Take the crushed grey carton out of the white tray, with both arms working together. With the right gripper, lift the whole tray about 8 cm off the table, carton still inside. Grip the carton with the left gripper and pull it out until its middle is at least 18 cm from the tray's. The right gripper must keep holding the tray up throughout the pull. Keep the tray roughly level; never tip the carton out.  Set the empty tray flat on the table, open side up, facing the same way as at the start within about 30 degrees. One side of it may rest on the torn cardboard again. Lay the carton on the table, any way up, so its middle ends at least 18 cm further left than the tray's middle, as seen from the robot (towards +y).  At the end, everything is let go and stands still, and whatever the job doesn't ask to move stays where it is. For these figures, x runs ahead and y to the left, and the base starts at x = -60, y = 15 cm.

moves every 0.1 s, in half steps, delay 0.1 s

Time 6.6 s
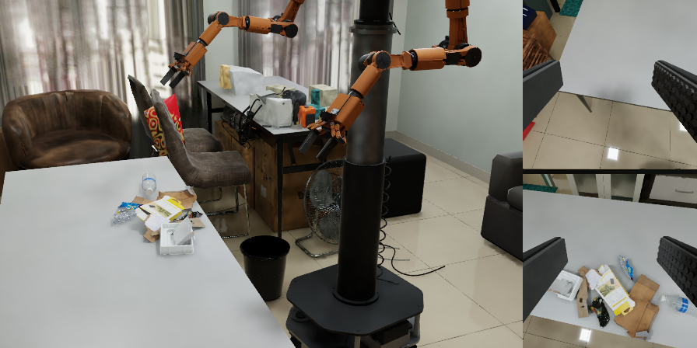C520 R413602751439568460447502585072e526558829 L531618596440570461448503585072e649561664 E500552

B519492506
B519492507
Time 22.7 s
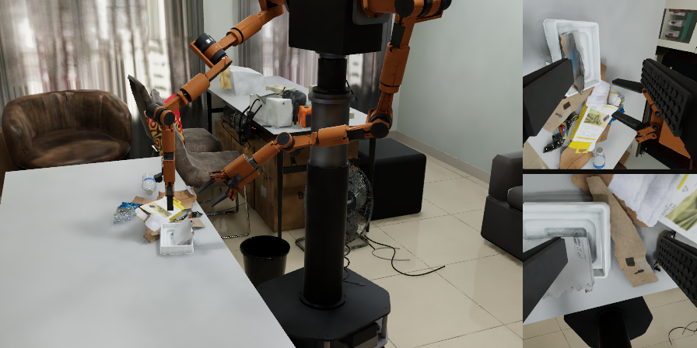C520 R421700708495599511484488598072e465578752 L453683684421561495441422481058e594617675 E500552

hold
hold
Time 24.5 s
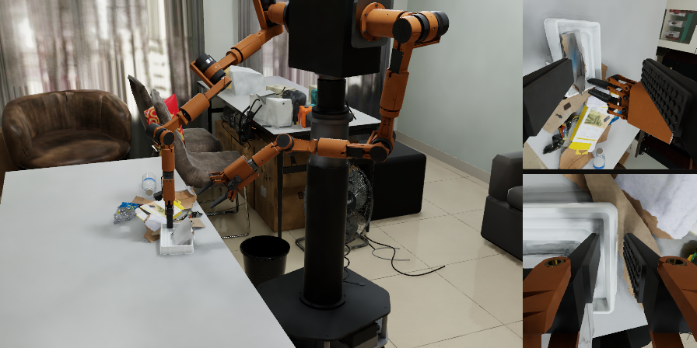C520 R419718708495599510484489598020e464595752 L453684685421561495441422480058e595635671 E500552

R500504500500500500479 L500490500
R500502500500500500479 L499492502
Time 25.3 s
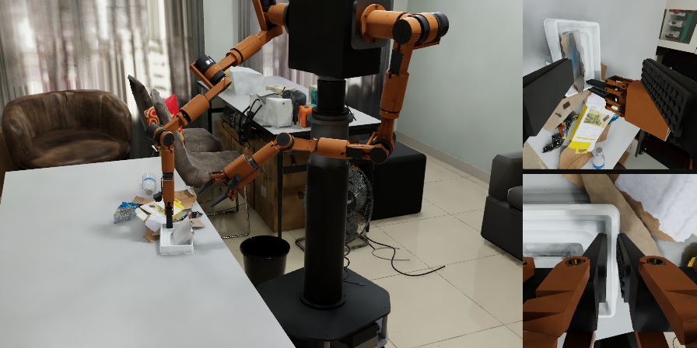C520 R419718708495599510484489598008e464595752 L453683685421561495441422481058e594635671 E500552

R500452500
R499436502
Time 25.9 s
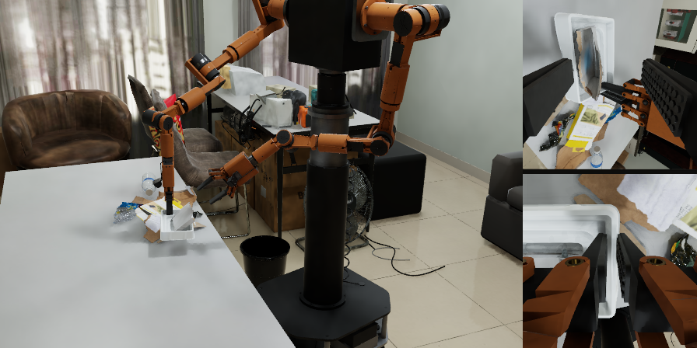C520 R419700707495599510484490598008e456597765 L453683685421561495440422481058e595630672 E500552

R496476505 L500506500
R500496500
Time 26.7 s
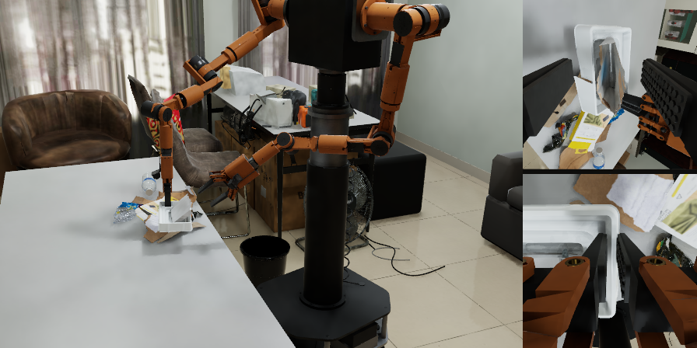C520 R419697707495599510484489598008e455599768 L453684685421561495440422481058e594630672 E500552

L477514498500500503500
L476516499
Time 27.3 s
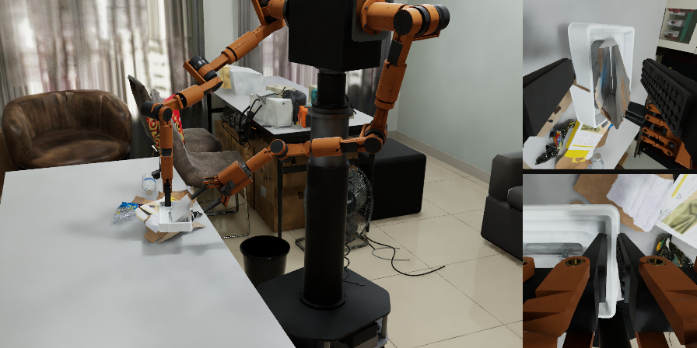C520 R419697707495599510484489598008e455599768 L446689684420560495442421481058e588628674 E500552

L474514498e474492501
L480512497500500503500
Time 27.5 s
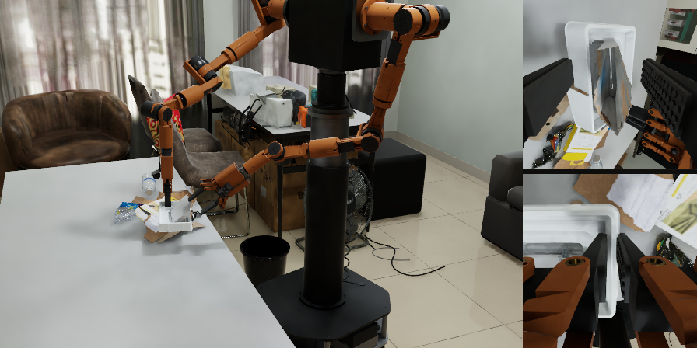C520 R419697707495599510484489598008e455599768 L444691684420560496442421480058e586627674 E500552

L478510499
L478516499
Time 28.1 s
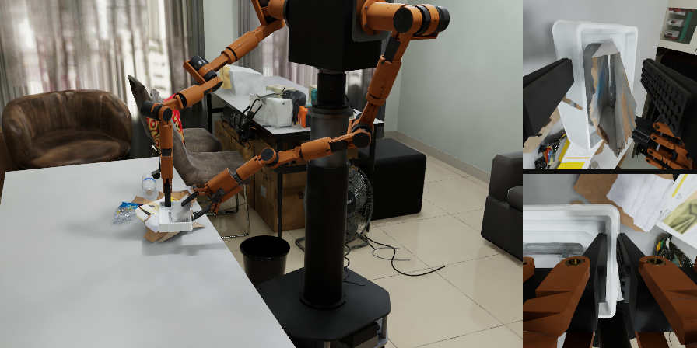C520 R419697707495599510484489598008e455599768 L438694683419559496443420480058e580624677 E500552

L497500500500500500460
L500500500500500500460e500500510
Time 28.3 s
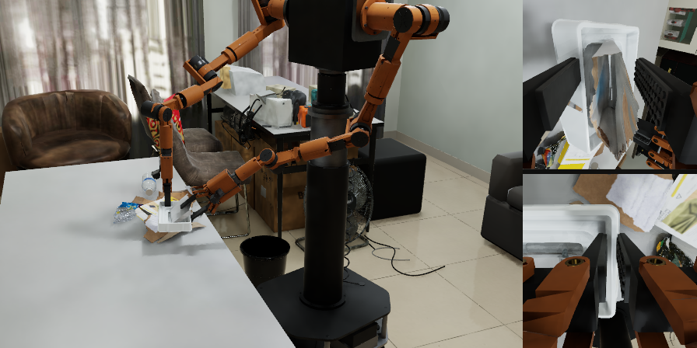C520 R418697707494599510486489598008e455599768 L438695683420559496443421479030e579624677 E500552

L500500500500500500471e500500510
L500500500500500500473
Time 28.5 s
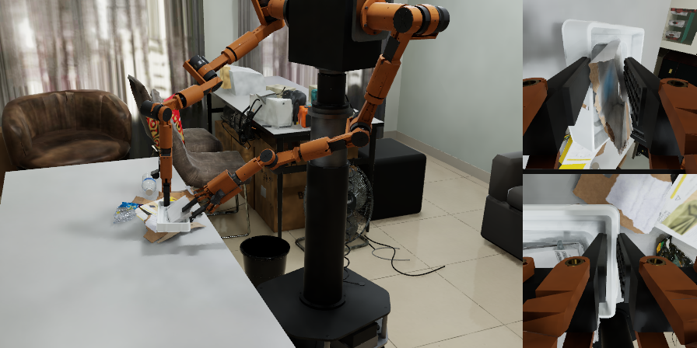C520 R418697707494599510486489598008e455599768 L438695683420559496443421479028e579624678 E500552

L497500500500500500473
L497498500500500500473
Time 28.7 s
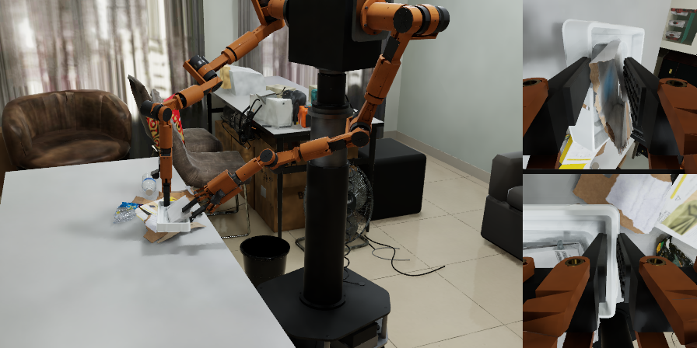C520 R418697707494599510486489598008e455599768 L438695683420559496443421479028e579624678 E500552

L506486499
L514472498
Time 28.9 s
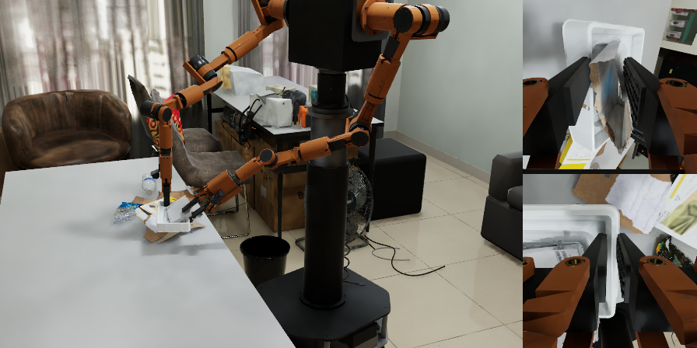C520 R418697707495599509486490598008e455599768 L439695683420560495442421479028e580624677 E500552

L532452494
L549438491
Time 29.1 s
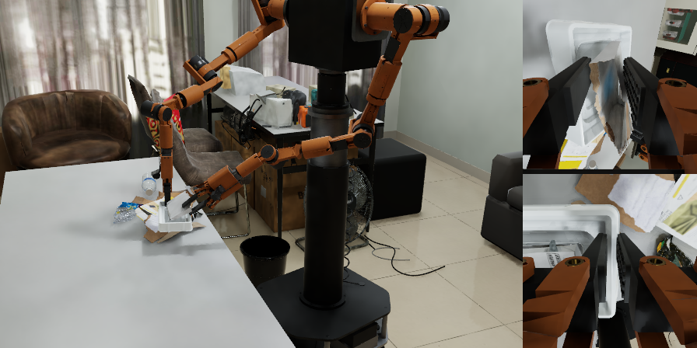C520 R419697707495599510483490598008e455599768 L440687683419558496444420480028e584626675 E500552

L567444477
L571446468e569520444
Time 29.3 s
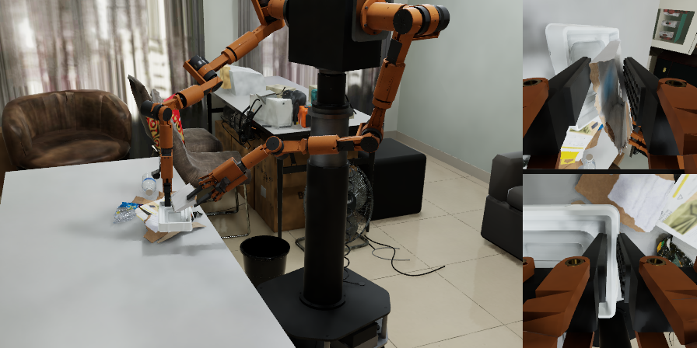C520 R419697707495599510484490598008e455599768 L446680681419558496444420479028e590629670 E500552

L544474478e539510464
L512496494
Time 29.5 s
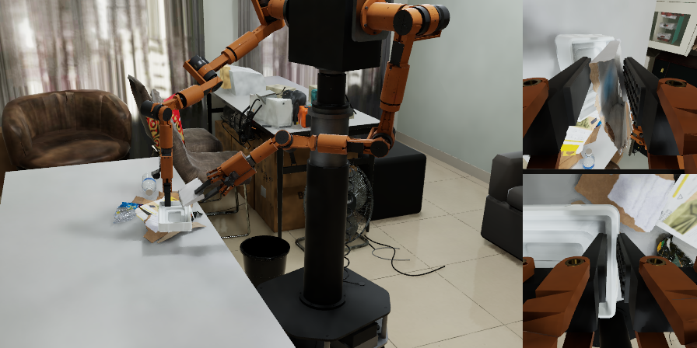C520 R419697707495599510484490598008e455599768 L452677677419559495443420479028e595630666 E500552

hold
hold
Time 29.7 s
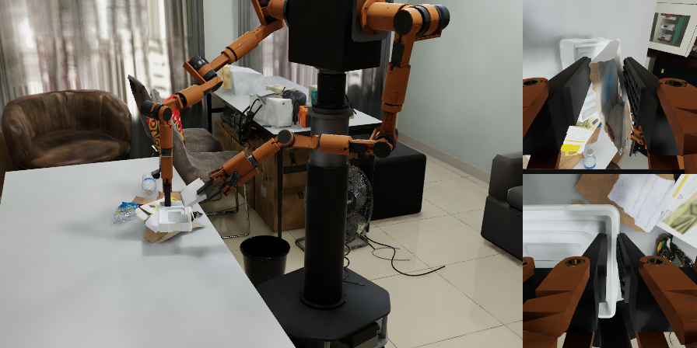C520 R419697707495599510484490598008e455599768 L452677677419559495443420479028e596630666 E500552

hold
L503512482497500500490e506502495
L511540438494500501490e517502473
L521570384493500502490e531502445
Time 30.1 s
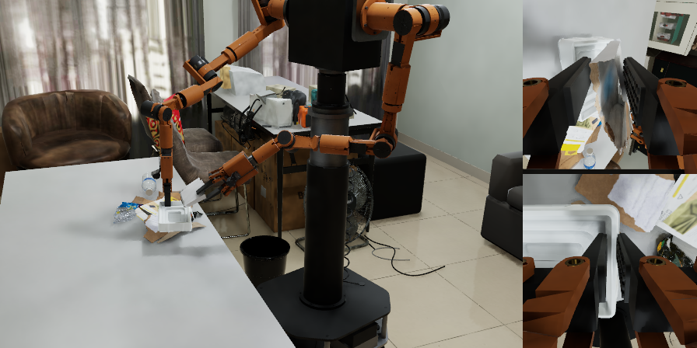C520 R419697707495599510484490598008e455599768 L453680674419558495444420480028e597630663 E500552

L537586343490500503490e539498427
L546578330490498503490e540496425
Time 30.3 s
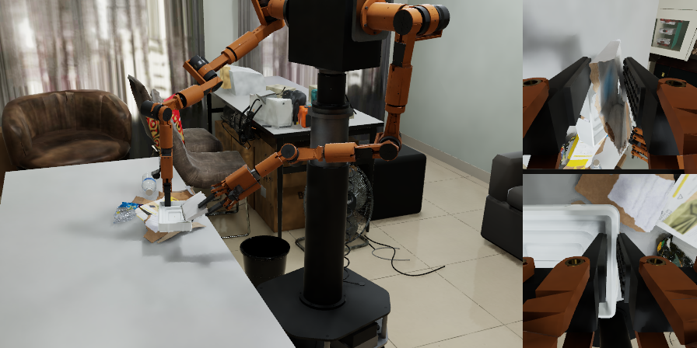C520 R419697707495599510484490598008e455599768 L456689658418557493445418483027e601630657 E500552

L545558349492498501490e534492438
L531532401e521494458
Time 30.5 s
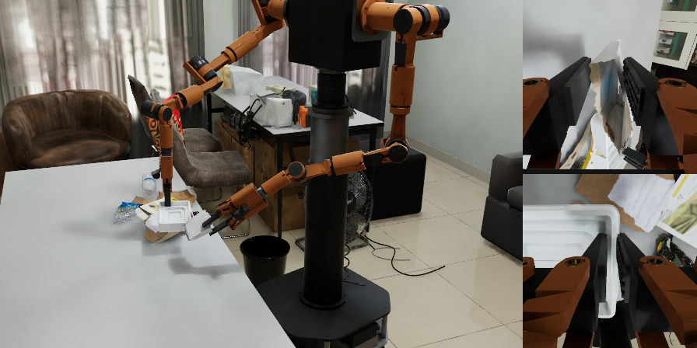C520 R419697707495599510484490598008e455599768 L462696641418556490445418485027e605629650 E500552

L513512460e510498483
L502502494
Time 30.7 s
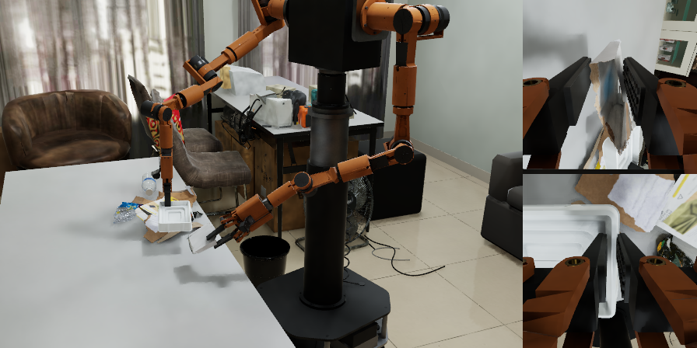C520 R419697707495599510484490598008e455599768 L463698635418556490445418486027e606629647 E500552

hold
hold
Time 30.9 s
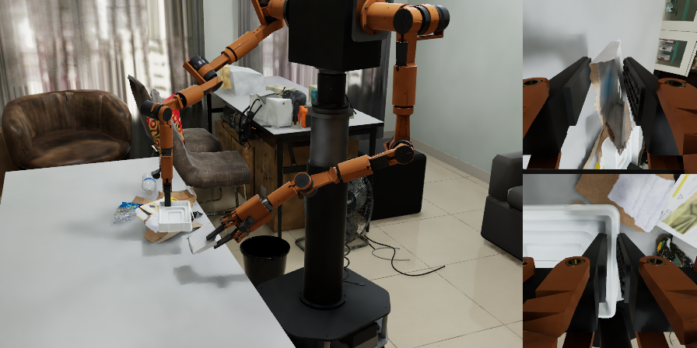C520 R419697707495599510484490598008e455599768 L463698635418556490445418486027e606629648 E500552

hold
R500512500 L501512496499500502490
R499522502 L502524494496500502490
R500524500 L503528492
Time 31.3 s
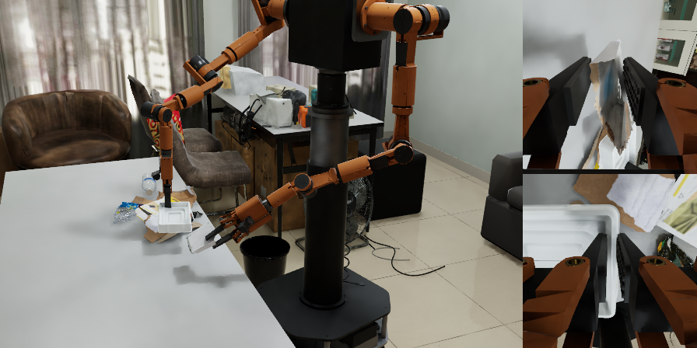C520 R419699707495599510485489598008e456599767 L463699634417555489446417487027e605629650 E500552

R500526500 L502528494496500502490
R501526498 L502528491
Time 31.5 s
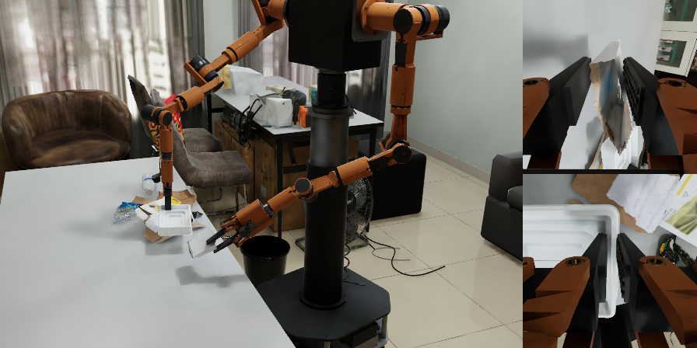C520 R419702708495599510485489598008e457598766 L463702633417554488447416488027e604630654 E500552

R501526498 L501526496496500502490
R501518498 L501518496
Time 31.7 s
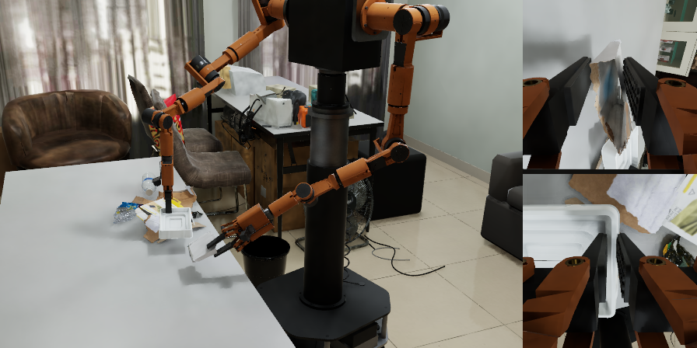C520 R419705708495599510485489598008e458598765 L463705632417554487447416490027e603630658 E500552

R500516500 L500518500
R500518500 L501520496497500500490
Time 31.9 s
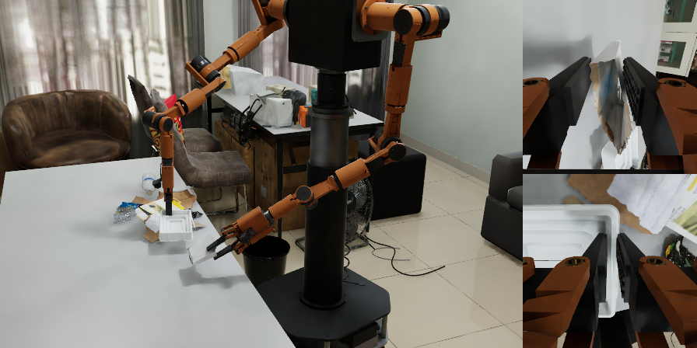C520 R419706708495599510485489598008e458598763 L464707632417554487447416490027e601630661 E500552

R501518498 L500520493
R501518498 L500518497499500502490
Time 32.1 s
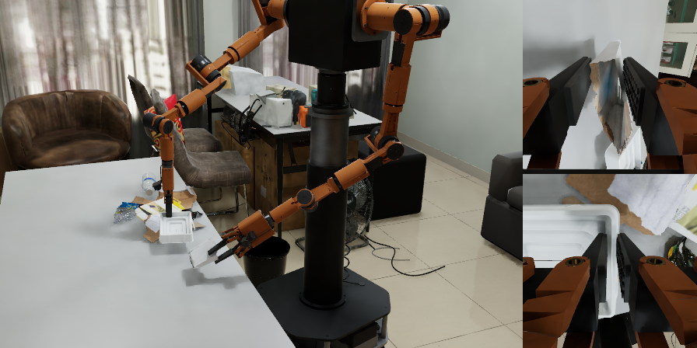C520 R419708708495599510485489598008e459597762 L464709632417554487447416491027e600630663 E500552

R501516498 L501516496
R500514497 L500514497499500502490
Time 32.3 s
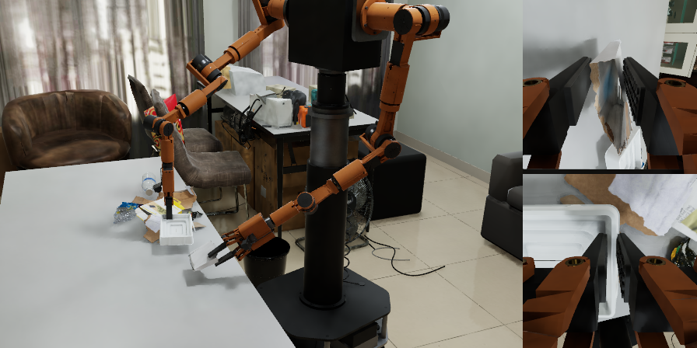C520 R419710708495599510485489598008e460596760 L464711631416553487448415491027e598630666 E500552

R500512497 L501514496
R500510497 L500512497499500502490
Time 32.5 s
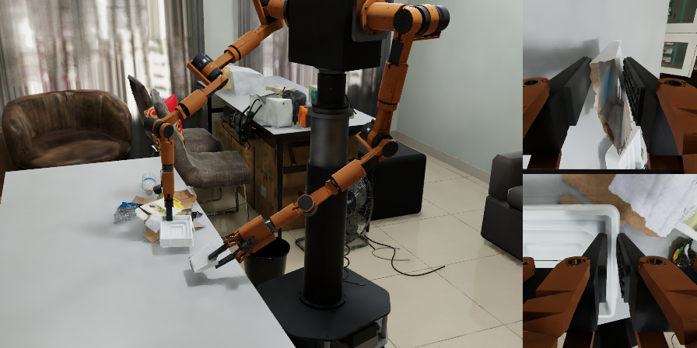C520 R419712708495599510484489598008e461594757 L464713631416553486448415492027e596629667 E500552

R501508498 L500510497
R501508498 L498508499
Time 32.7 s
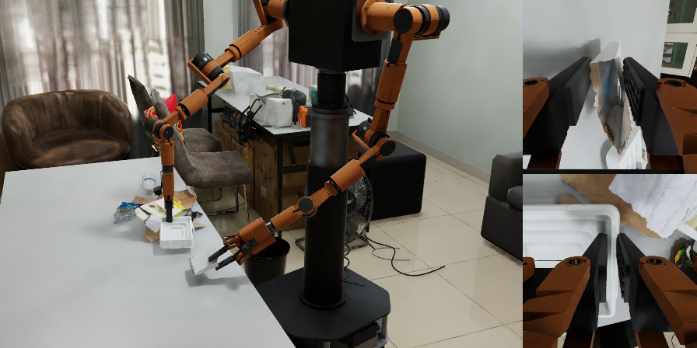C520 R419713708495599510484489598008e462593755 L464714630416552486448415493027e594629668 E500552

R500508500e509480477 L500508497497500500490
R500508497e503494482 L500508497
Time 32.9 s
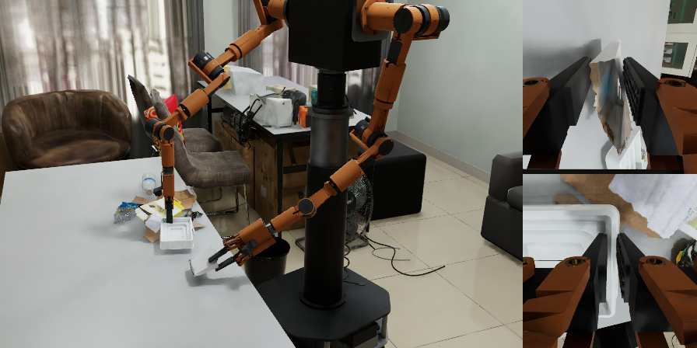C520 R419714708495599510485489598007e463591754 L465715630416552485448415494027e593629669 E500552

R501504496 L500506500
R498506499 L499508502
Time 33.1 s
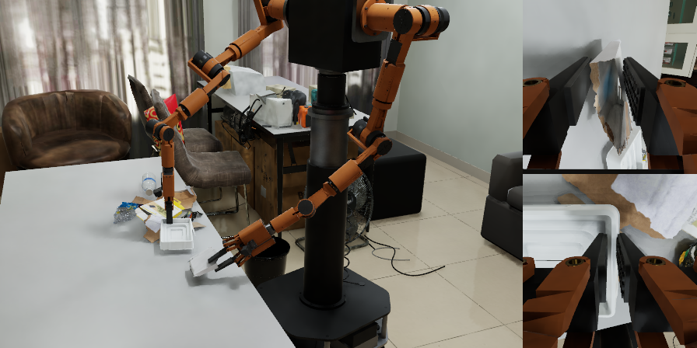C520 R419714707495599510485490598007e463591753 L463714631415551486449414494027e592629670 E500552

R499508502 L500508500
R500510500 L500508500
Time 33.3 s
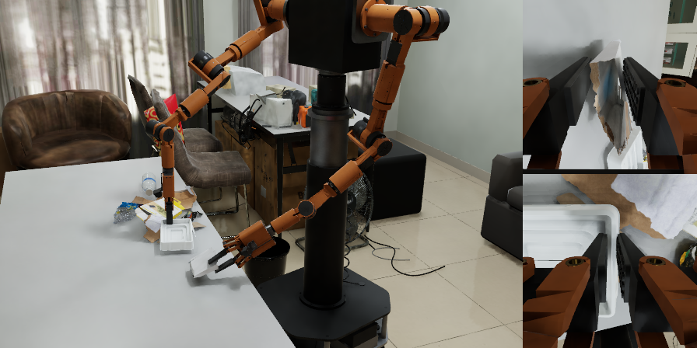C520 R419715708495599510484490598007e463591752 L465717630416552485448415494027e592630670 E500552

R500510500 L500510500
R500512500 L500512500
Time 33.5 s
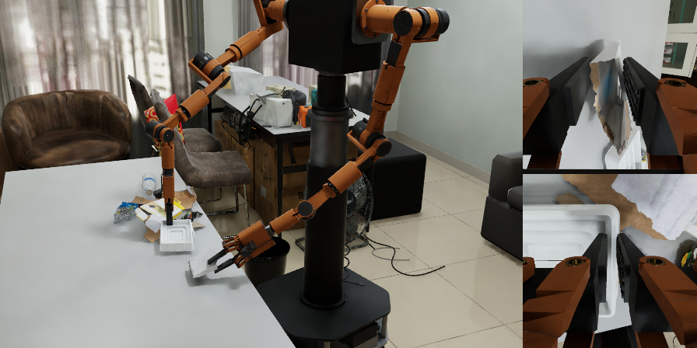C520 R419716707495599510484490598007e463592752 L463716630415551486449414494027e592630670 E500552

R500508500 L500508500
R500508500 L499506502
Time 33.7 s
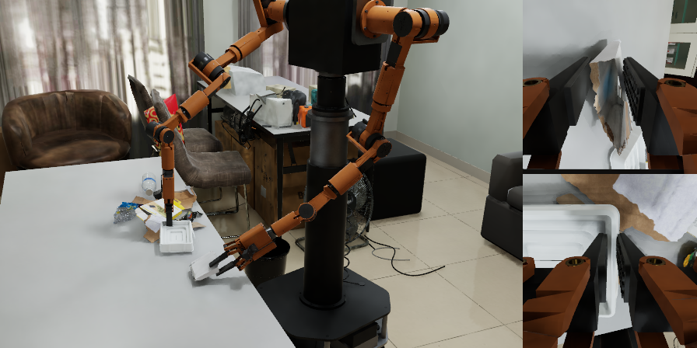C520 R419716708495599510485490598007e463593752 L464718630416552485449415493027e592631670 E500552

R501510498 L500510500
R500506500 L500508500
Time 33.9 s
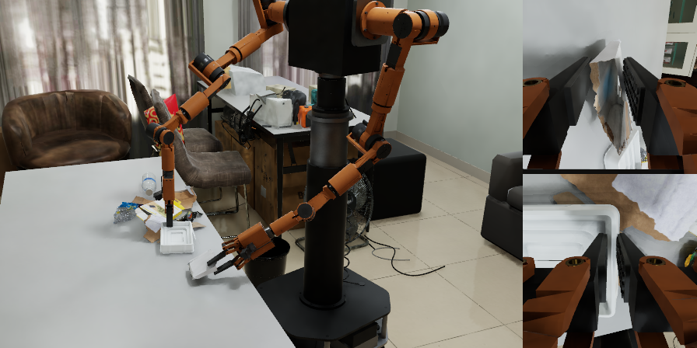C520 R419717708495599510485490598007e463593752 L465719630416552485448415494027e592632670 E500552

hold
Le506504495
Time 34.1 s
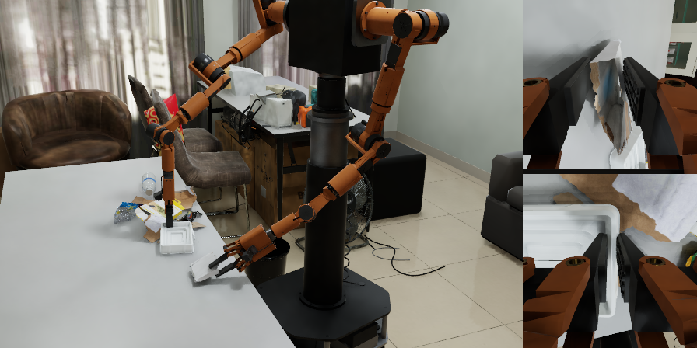C520 R419717708495599510485490598007e463593752 L464719630416552485448415494027e592631670 E500552

Le508506496
hold
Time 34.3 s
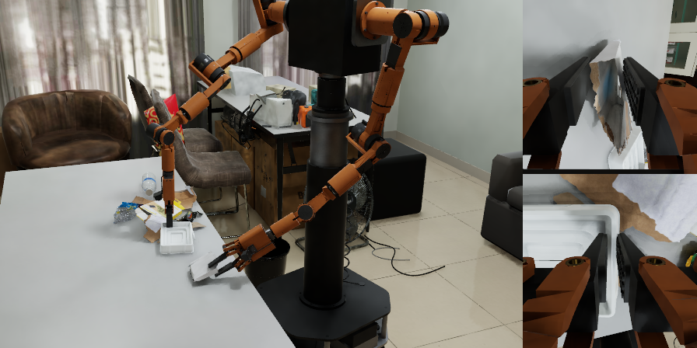C520 R419717708495599510485490598007e463593752 L463718631415551486449414494027e592632670 E500552

hold
R500500500500500500522 L500500500500500500532
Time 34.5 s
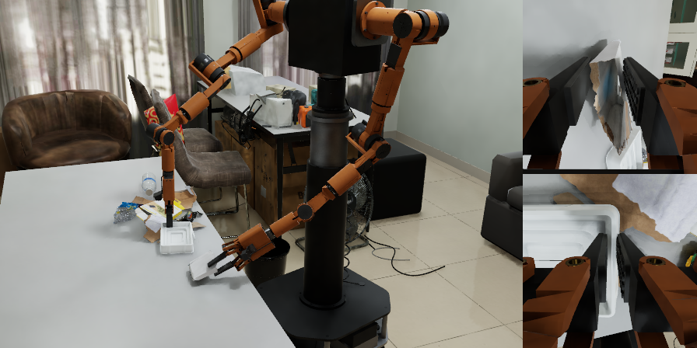C520 R419717708495599510484490598007e463593752 L464718630416552486449414494027e592632670 E500552

R500500500500500500522 L500500500500500500532
R500502500500500500520 L502502501500500500529
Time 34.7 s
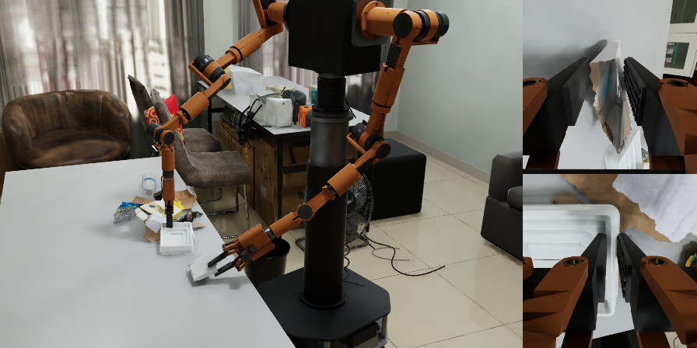C520 R419717708495599510484490598023e463593752 L464719630416552486449414493047e592632670 E500552

R500502500500500500506 L500502500500500500511
hold
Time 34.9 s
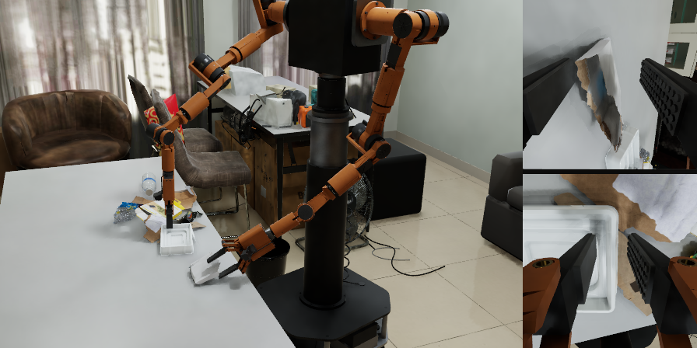C520 R419717708495599509484490598027e463593752 L464719630416552485449414493056e592632670 E500552

hold
hold
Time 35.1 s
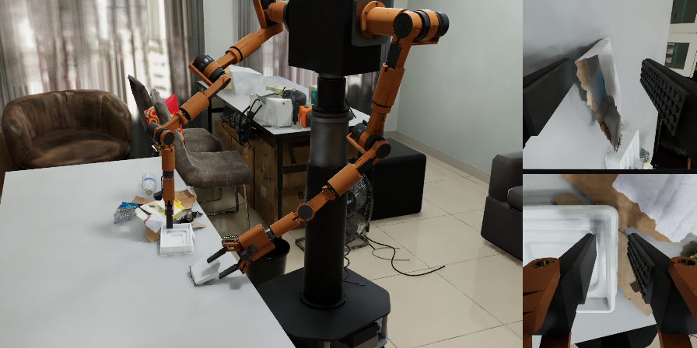C520 R419717708495599509484490598027e463593752 L464719630416552485449414493056e592631670 E500552

R501486498 L513492502
R501470498 L526486505
R502436494e464554585 L553464509
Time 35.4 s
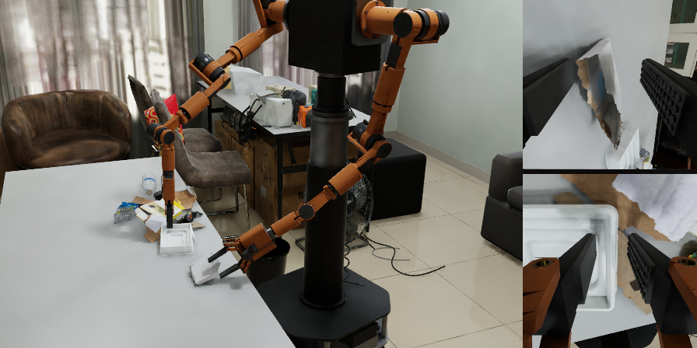C520 R419715708495599509484490598027e463593754 L466717631416552486449414494056e596631669 E500552

R503412492e453578607 L572446514e645532473
R502402511e459556586 L587446520
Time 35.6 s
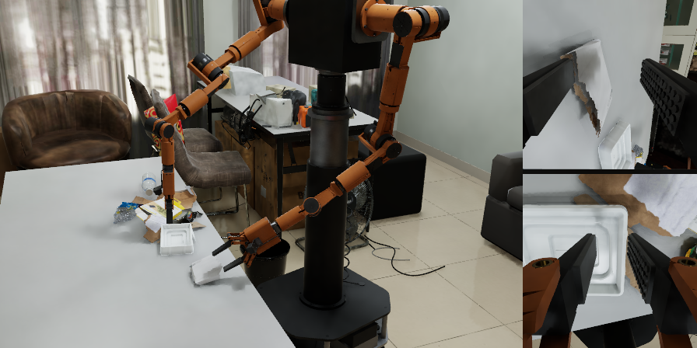C520 R421706705495599509484490598027e459597761 L473711631415551485449414494056e608633667 E500552

R502406507 L580430517
R500450500 L546456509
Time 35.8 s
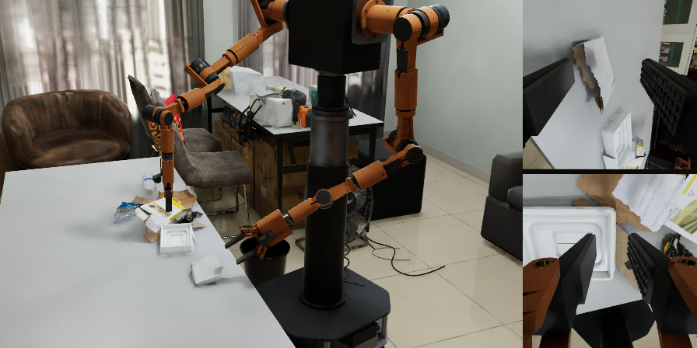C520 R420696706495599510484490598027e456601767 L481702633415551485449414494056e621634663 E500552

R500488500 L516496505e522498484
Le501498488
